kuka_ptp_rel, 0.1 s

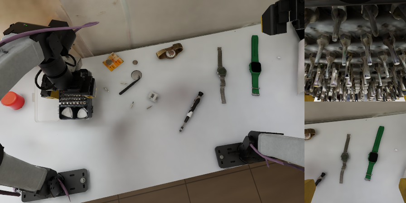R joints -14 77 97 -84 -6 -12, 271 -359 302, 46 -1 -89, -1 -100 0, 94. L joints -19 101 75 -75 2 -12, 256 212 89, -18 2 -98, -13 -99 0, 92. Camera 7 2 689, 30 -5 -95, -16 -99 0

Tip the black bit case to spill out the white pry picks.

L: PTP_REL {A1 -0.08, A2 0.10, A3 0.04, A4 -0.02, A5 0.01, A6 -0.07}
L: GRIP(59.7)
